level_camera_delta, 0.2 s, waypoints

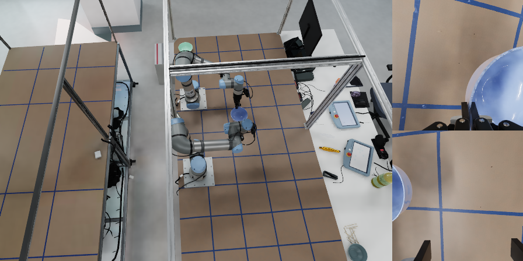R 325 1813 881, -3 97 25, 7 25 -96, 88. L 339 1902 1175, 5 97 -26, 25 -26 -93, 4. Camera 2051, -1 89 45, 100 1 0

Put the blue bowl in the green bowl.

R501495496500500500500 L512494604500471499497
